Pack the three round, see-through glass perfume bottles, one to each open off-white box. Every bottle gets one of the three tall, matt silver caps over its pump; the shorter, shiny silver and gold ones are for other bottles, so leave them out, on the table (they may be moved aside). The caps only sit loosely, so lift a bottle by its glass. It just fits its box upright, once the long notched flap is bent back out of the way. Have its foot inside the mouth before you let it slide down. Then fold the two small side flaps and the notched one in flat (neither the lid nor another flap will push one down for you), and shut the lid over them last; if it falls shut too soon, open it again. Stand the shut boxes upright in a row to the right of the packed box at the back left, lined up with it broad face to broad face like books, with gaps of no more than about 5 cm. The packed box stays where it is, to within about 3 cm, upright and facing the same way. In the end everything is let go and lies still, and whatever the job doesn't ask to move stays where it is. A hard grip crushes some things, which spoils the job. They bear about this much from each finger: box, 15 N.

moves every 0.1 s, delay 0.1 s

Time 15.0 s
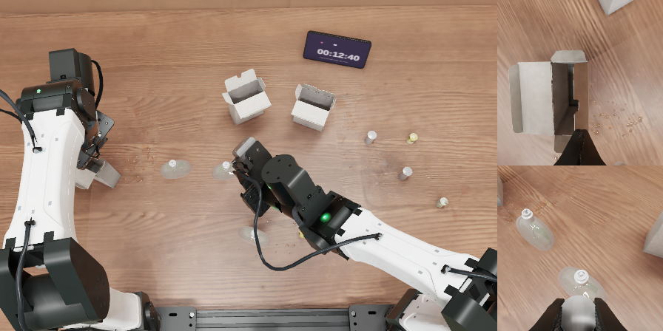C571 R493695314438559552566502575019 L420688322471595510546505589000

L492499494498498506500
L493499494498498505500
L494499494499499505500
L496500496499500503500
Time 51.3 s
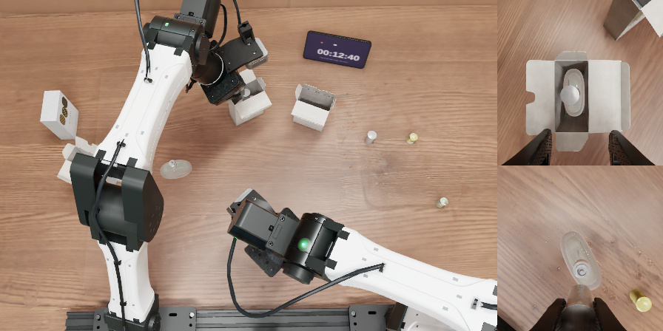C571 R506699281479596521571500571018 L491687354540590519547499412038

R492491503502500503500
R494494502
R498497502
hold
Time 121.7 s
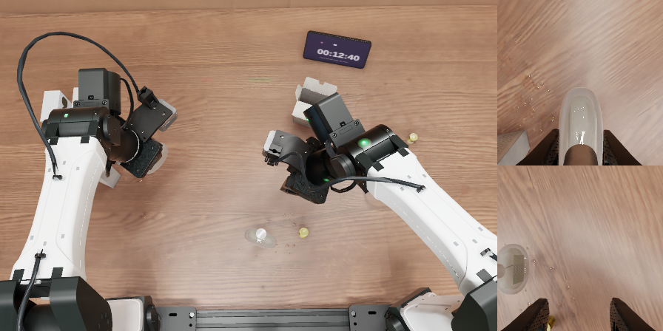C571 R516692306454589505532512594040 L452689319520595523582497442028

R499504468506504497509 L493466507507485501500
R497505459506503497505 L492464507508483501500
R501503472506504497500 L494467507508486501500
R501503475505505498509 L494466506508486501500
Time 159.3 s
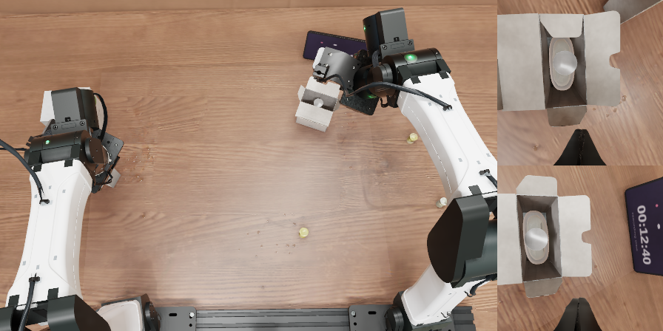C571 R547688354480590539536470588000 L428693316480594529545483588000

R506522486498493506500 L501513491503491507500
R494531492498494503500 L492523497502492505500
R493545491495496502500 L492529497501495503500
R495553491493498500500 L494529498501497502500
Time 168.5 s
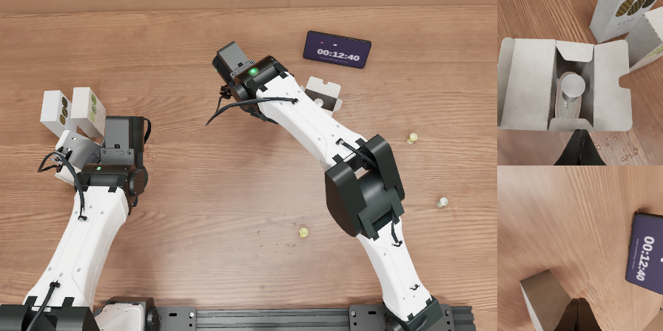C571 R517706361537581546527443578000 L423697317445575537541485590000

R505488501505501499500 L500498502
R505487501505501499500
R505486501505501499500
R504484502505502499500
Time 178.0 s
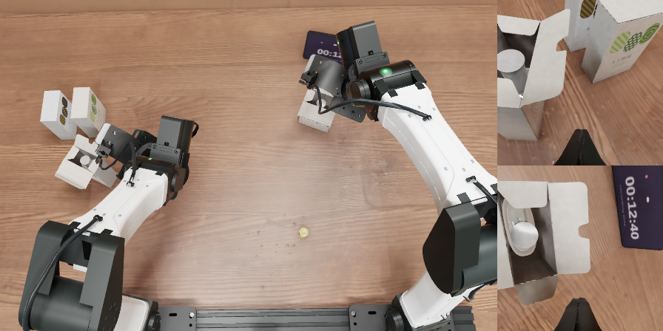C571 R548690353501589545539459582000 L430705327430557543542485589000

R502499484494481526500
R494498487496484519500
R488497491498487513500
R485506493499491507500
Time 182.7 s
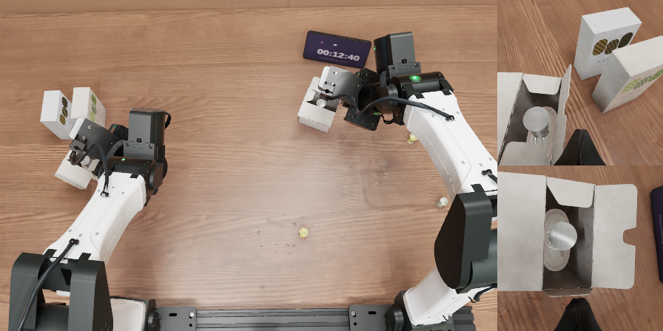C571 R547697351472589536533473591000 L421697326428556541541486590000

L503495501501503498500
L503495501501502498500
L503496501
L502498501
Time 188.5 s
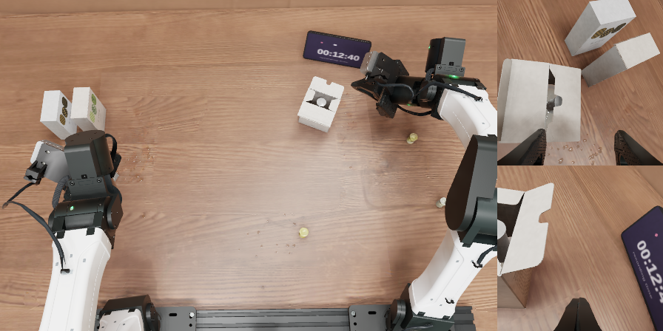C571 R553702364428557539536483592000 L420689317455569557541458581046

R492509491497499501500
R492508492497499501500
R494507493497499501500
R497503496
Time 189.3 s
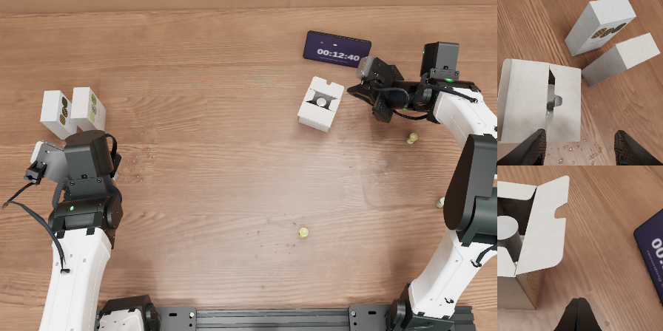C571 R552705362427558537536486592000 L420689317455569557541458581046

hold
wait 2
R493499502 L490494502503503497516
R487498505501500499500 L479487503506505493516
R486486508503500499500 L474489503506507489523
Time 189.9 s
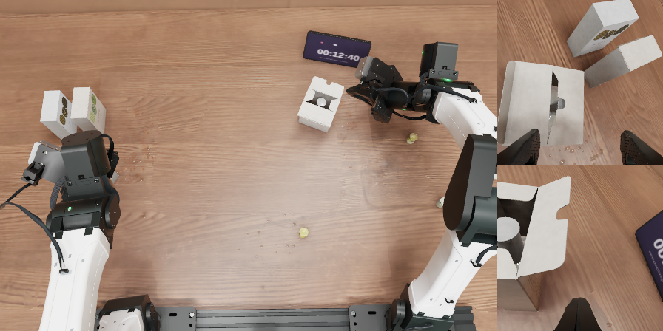C571 R550705362427557536535487593000 L418689316456570556538458582057

R489476509505501499500 L477489507507510487516
R496476505505502498500 L480484511509513486523
R499475500504502498500 L480479514511514487516
R500472497505502498500 L493491515510512491508
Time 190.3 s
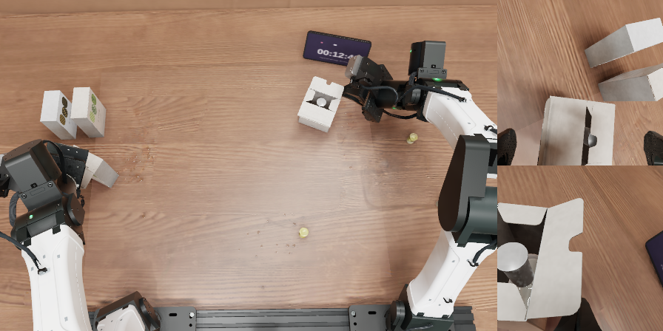C571 R546704361426558534535489593000 L406691313466574557531451582088

R499471495505502498500 L505507515507510494500
R496472496504501499500 L510518513505508497500
R494474498504500499500 L509530506502506497500
R494477500503500499500 L507527504502505498500
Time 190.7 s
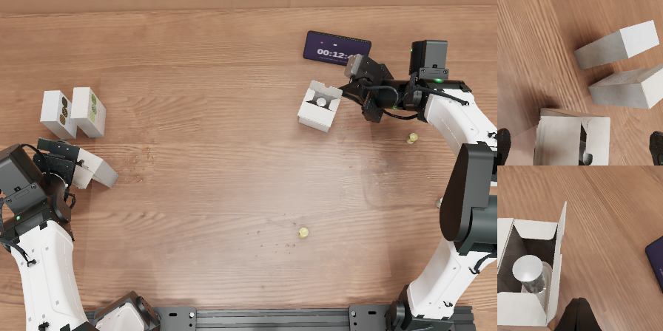C571 R545701359426558534535490593000 L405695316472572563532445577091

R495478501504501499500 L505522505503504500500
R498468506508501499500 L505515504502503500500
R501458509511502498500 L505512503499503500500
R502461509511502497500 L503501503501503500500
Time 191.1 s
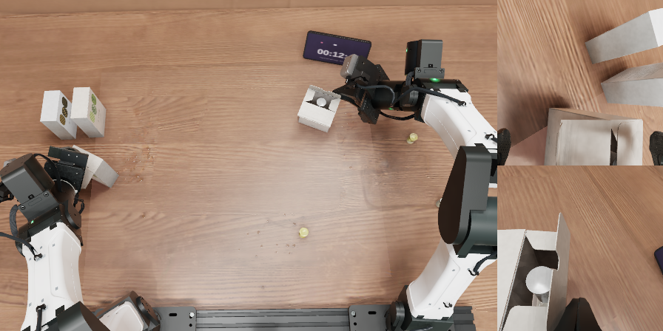C571 R543700358426558533535492593000 L405703315473573563532444577091

R502466509510502497500 L503492506504504500500
R502482507506501498500 L502490506505503501500
R502495504503500499500 L502491506504503501500
R502494504503500499500 L502491505504503501500
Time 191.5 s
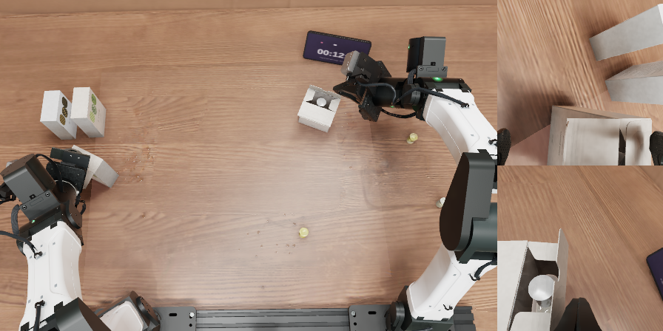C571 R542697358426558535535489593000 L405704315474573563532445577091

R502494504503500499500 L502491505504503501500
R496488499504500500500 L505486512504503500500
R490481493505500500500 L509480519504502500500
R488482489505500500500 L509474523504502500500
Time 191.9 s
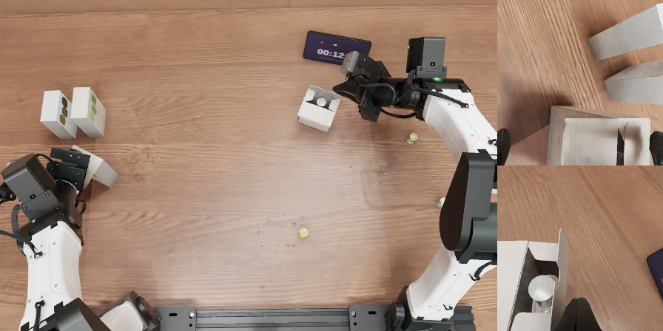C571 R542697358426558534535490593000 L406704316475573563532445577091

R489478490506500499500 L506468527505500501500
R494485494506501499500 L501461525506499502500
R498494495505502499500 L500457521506498502500
R501508497502502499500 L499462519504498502500
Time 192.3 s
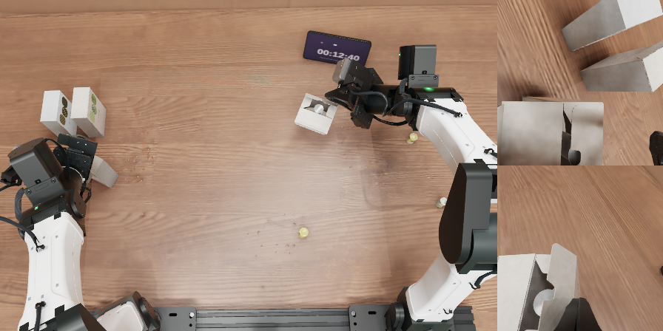C571 R538696354425556534534489593000 L411698321477573565534444575091

R501519498499502498500 L500465521504498502500
R501518498498501498500 L501471524504498501500
R502517497497501498500 L503476525503498501500
R502504500500501498500 L503484525503498501500
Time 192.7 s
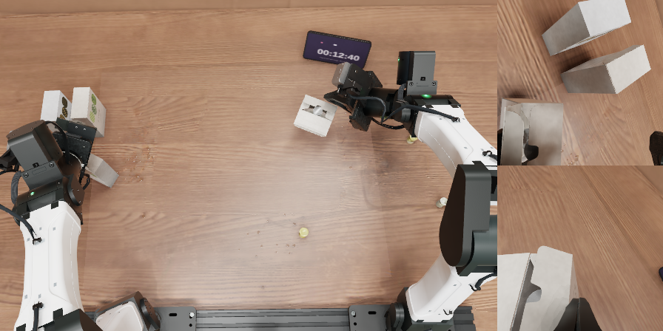C571 R538697354424555536535486593000 L412692326477572565534444575091

R502493503503501498500 L503488525504499502500
R502478502504500497500 L502499519503499501500
R501464500505500497500 L501507513501499501500
R503460502508501493513 L500494509501499501500
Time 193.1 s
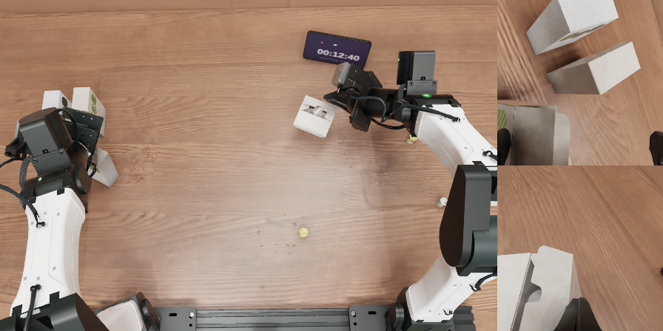C571 R537697353424556534534489593000 L414692331476572565535443575091

R504459508514502491513 L500485506
R505461510516502490508 L499475506
R506466509515503490500 L496465512505499501500
R508474505515504486517 L496468513507500502500
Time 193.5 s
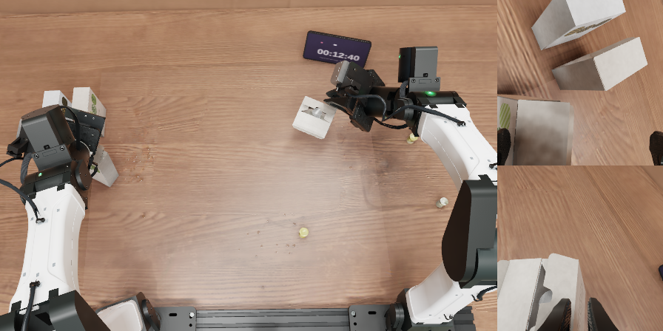C571 R537692351428559536535486593013 L415692330477575562534446577091

R510479501515505483517 L497476510506500502500
R510483499513505484508 L498481508505500501500
R512489502511505486517 L498480508505500501500
R514492505509505487517 L498481508505500501500
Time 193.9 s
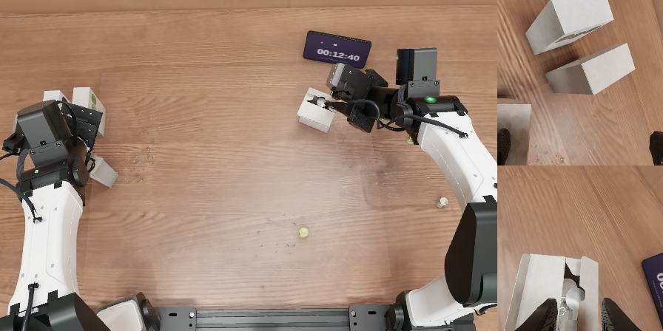C571 R538690350437564543535475590033 L414690331476574563534446577091

R514494505509505487508 L498481508505500501500
R514492505509505487500 L499484507504500501500
R513490504509505488500 L500489504503500501500
R510487505509503491500 L500493502
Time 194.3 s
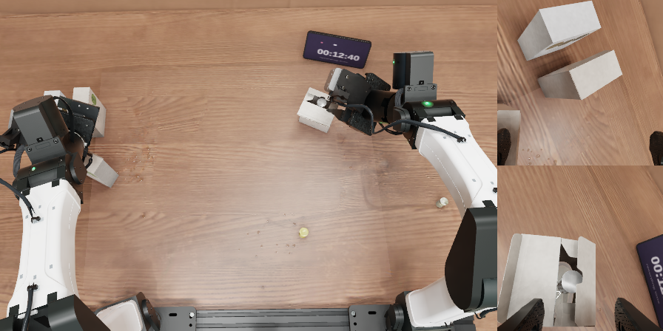C571 R541693350445570546536470588046 L414686333475572565535444575092

R508485505508502493500 L501497500
R506484505508501495500
R505484504508501496500
R504483504508500497500
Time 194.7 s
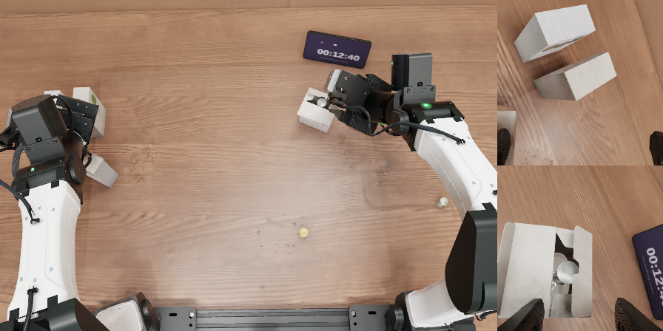C571 R542693350449572548537467587046 L414685333475571566535443574092

R504483504507500497500
R503485503506500498500
R502491503504500498500
R501495503
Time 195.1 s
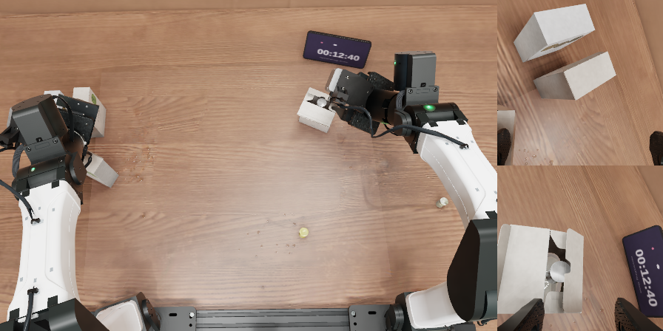C571 R543690351451570552536462585046 L414685333475571566535443574092

R501498502
R500498502
R500498501
R500498501
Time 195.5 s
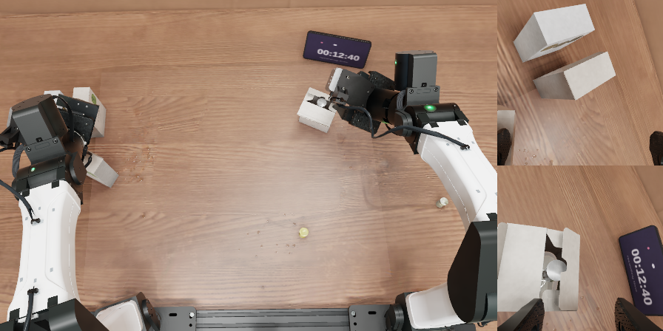C571 R543690351452570552535461585046 L414685333475571566535443574092

R500498501
R500498501
R500498501
R500498501
R500498501
R500498501
R491503511497502499495 L502505495492500502495
R482509520494504498495 L504510489484501505495
R476512525492505496493 L504510487481502508493
R479522522489507495493 L501509488480502510493
R486523518490508495493 L500511486478502511493
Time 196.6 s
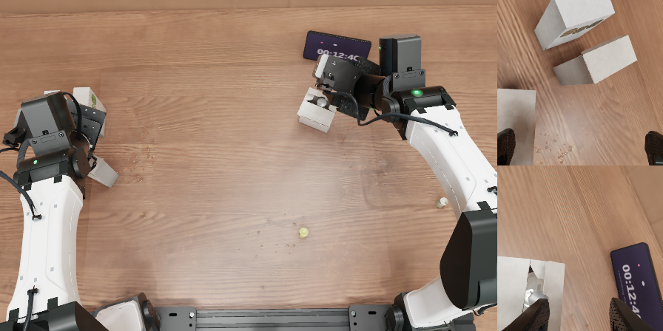C571 R536687357453572552534460585038 L417687329474580555537456582084

R490521517493508495493 L499510486478501511493
R496530508493507496493 L499509486479500511493
R500540499492505497493 L499509486480499511493
R502537496493504499493 L499507485481499511493
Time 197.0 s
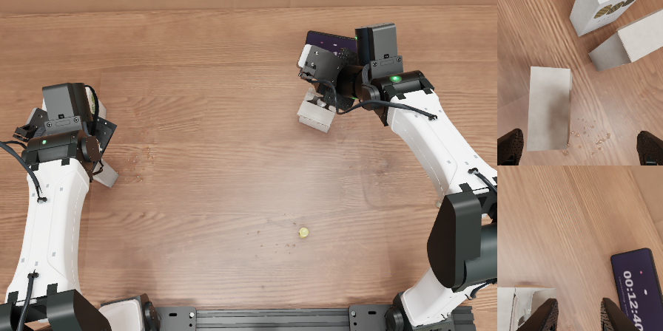C571 R532689362458574552536461585027 L419690323468588535542480588074

R503535493492503499493 L499505484481500510493
R501526490493502499493 L496502490488499508493
R500518489496502499493 L495501498494498505493
R499521487496501499493 L495502500497498503494
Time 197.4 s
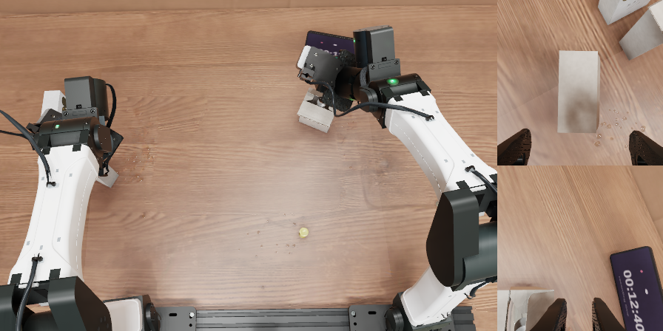C571 R532691362459574553537460584016 L420691318461590521544499590064

R499522486496501499494 L496503500497499502500
R500520487497501499495 L497504500497499501500
R500519488497502499495 L498505500
R501520490496502499495 L498504500
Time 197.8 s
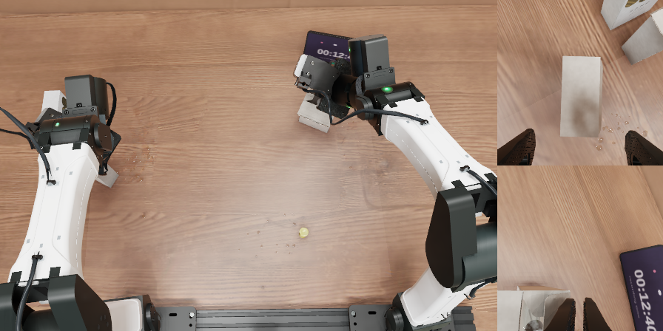C571 R531695360459575552536460584005 L420691318459589519544500590060

R501521491496502500500 L499502500
R502526492494503500500
R503533490491503500500
R502528491491503500500
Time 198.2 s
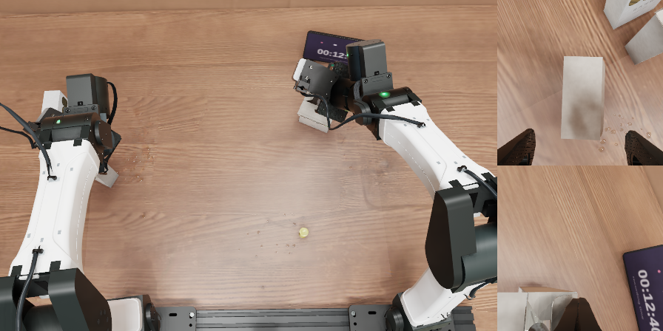C571 R531697360459574553536460584000 L419691318459589518543502590060

R502525491492503500500
R502519492494502499500
R502514492496501499500
R502514492496500499500
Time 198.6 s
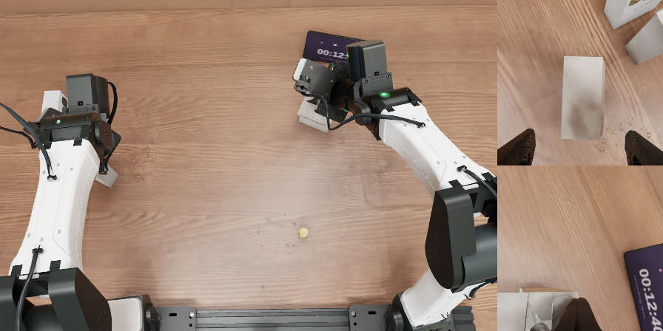C571 R531697359459574553537460584000 L419691318459589518543502590060

R502514492496500499500
R505500495497501499500
R507485497498502499500
R508477501
R512468503505503498512
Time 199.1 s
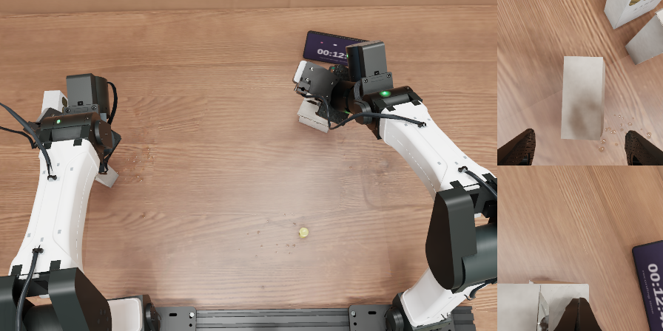C571 R532696358460577550537464586000 L419691318459589518543502590060

R517471499506503496512
R521486492504504494525
R523498491502504493517
R523509489499505492508
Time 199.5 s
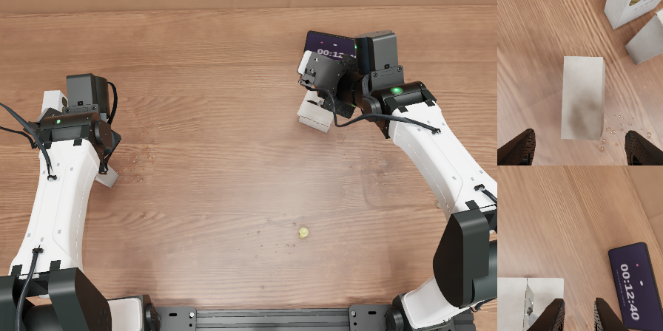C571 R533686358462574556537457582024 L419691318459589518543502590060

R522516488497504492500
R518517490496504494500
R518515490497503495518
R518514490498503495518
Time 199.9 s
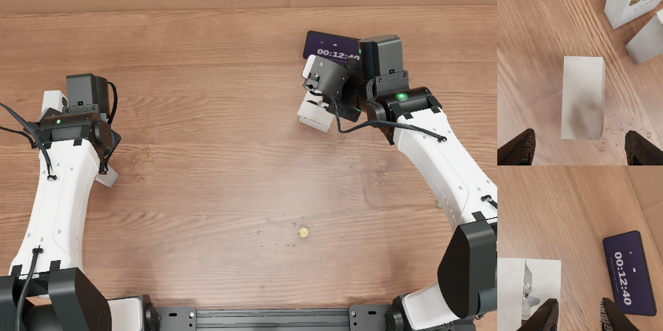C571 R536686356467575558536454581032 L419691318459589518543502590060

R519513489498503494509
R518511490498504494500
R517511491499504494500
R515512492498503495500
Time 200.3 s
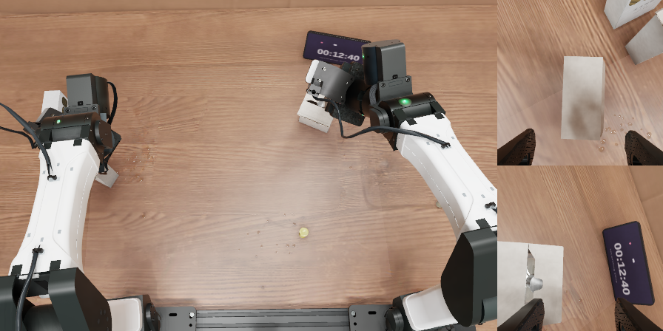C571 R539686354470575559535452580046 L419691318459589518543502590060

R512513493497503496500
R510512495497502497500
R510512495497502498500
R509512495497502498500
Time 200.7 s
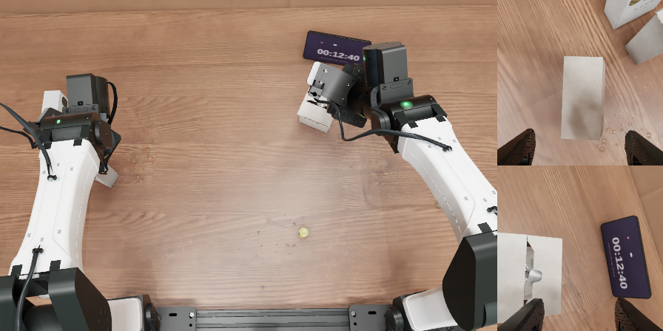C571 R540686354472576559535450579046 L419691318459589518543502590060

R509512495497502498500
R508510496497502498500
R506507497
R503504498
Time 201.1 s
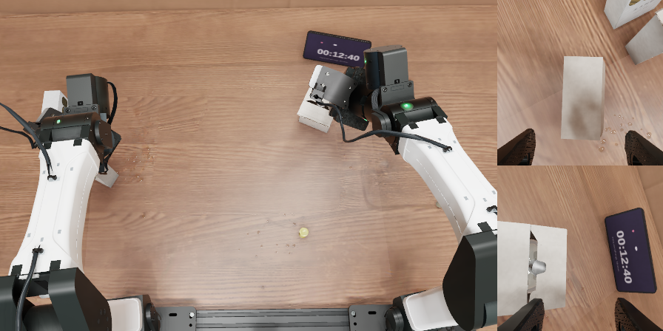C571 R542688353474577558535451580046 L419691318459589518543502590060

R501503498
hold
hold
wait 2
R490495498502501499515 L494514502499501500500
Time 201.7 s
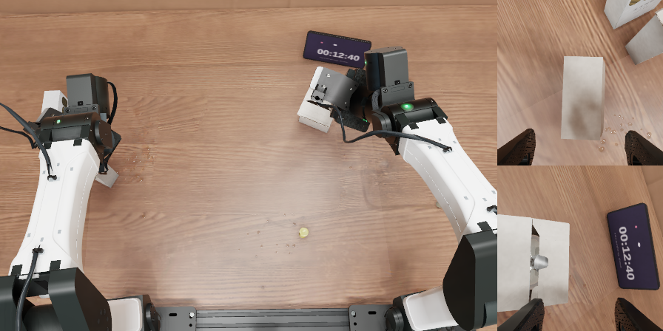C571 R543689352475578558535452580046 L419691318459589518543502590060

R481490497503502498515 L488527504498502499500
R479487497503502498508 L488533501497503499500
R474487496503503498516 L489543493493503499500
R474486497504505497516 L491545494494503499500
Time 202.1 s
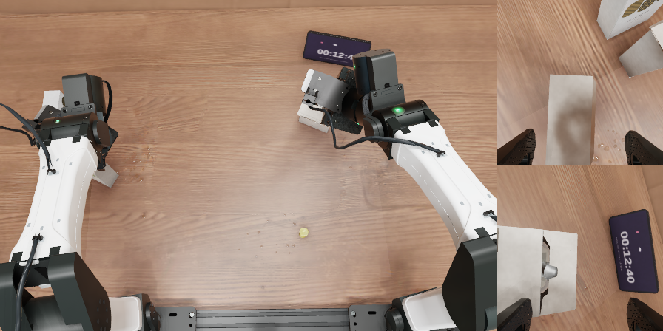C571 R539689350478578558533450580065 L416696322458588521543499590060

R470488498505505496523 L494540495496502499495
R469489500504506496516 L497533494496502499495
R483503503503505497508 L500521493497502499495
R495519507502504498500 L500515492497502498495
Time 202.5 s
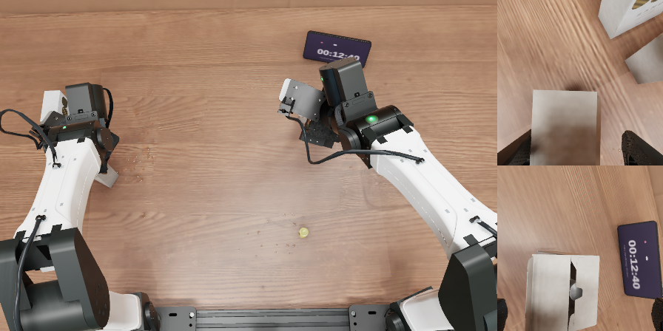C571 R530688347483579559531447579091 L414705324458588521544500590055

R502533508500503499500 L501513490496501498500
R503547502496503498500 L501512491497501498500
R500544502497502499500 L501512491497501498500
R499536503499502500500 L502512491497501498500
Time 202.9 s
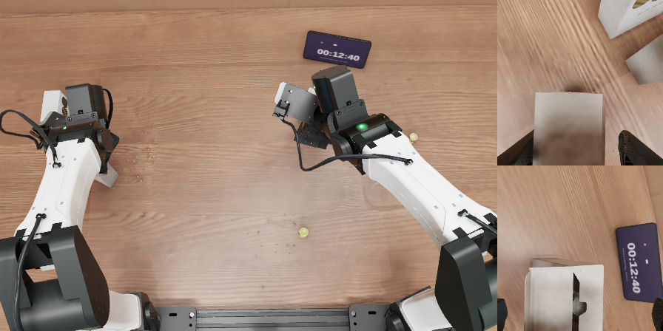C571 R530694349484576563532444576092 L413706323458588521544500590051

R498530501497501500500 L502509493497501499500
R497529499495500500500 L501505496
R498519500496500500500 L500503498499501500495
R499508502499501500500 L500502499500500500495
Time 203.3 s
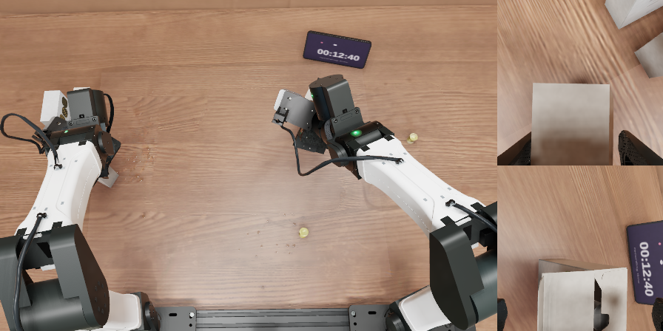C571 R530700349485576563532444576092 L414708322459589519545501589050

R499505503 L499501499500500500495
R498505502 L499500500500500500495
R498505502 L499499500500500500495
R498505502 L500499500500500500495
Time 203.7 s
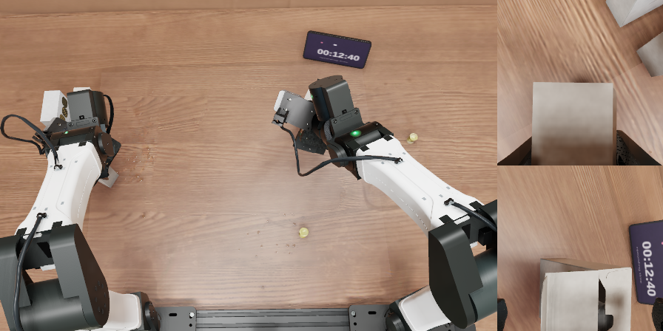C571 R530701349485576563532444576092 L414708321459589519545502589043

R502499510 L500499500500500500495
R507494518 L500499501500500500495
R509488524
R506483527
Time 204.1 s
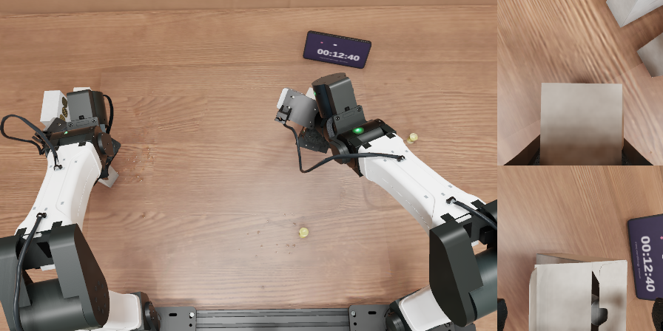C571 R532700350487577562534444576092 L414708321459589519545502589037

R501480523
R498479519
R498477519
R499477520
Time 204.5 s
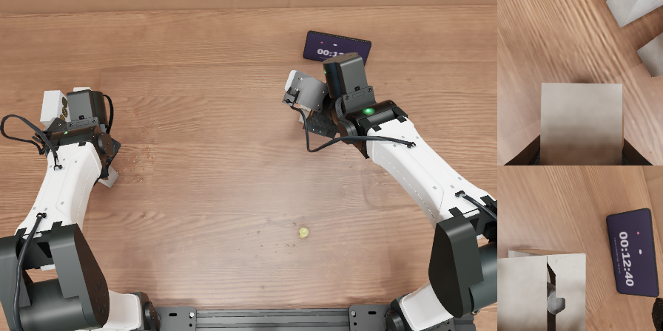C571 R535693355488577563534444576092 L414708321459589519545502589037

R501483523
R502489524
R501499524
R500504524
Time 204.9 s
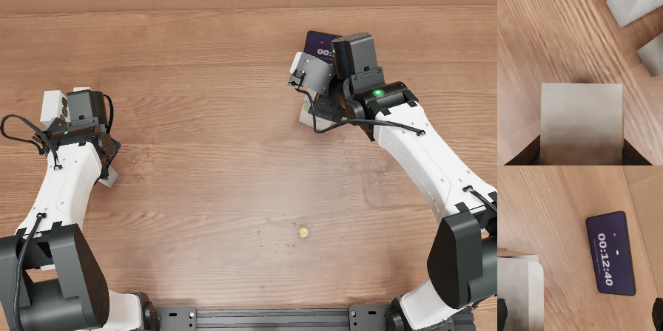C571 R537687361488576563535443575092 L414708321459589519545502589037

R497515517
R496522510498498501500
R495519506498498501500
R496511502497498501500
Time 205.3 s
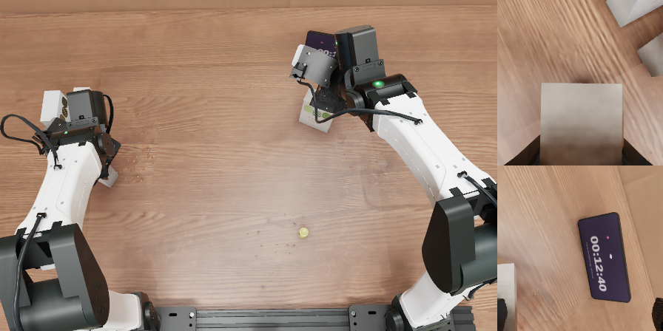C571 R538689365488576564535443574092 L414708321459589519545502589037

R496504501497498501500
R496498502498498501500
R496493505
R495488507
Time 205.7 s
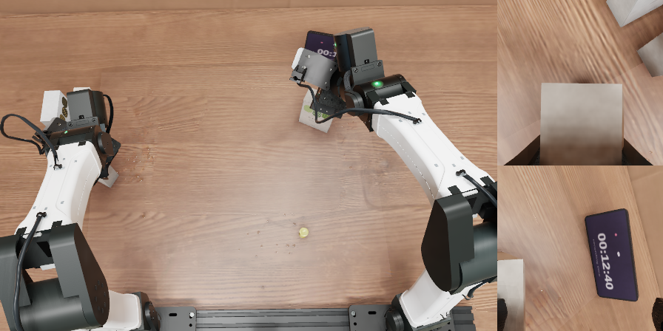C571 R538691364488578562534445576092 L414708321459590519545502589037

R494485509502498502500
R494485508502498502500
R494484508502498502500
R495485507502498502500
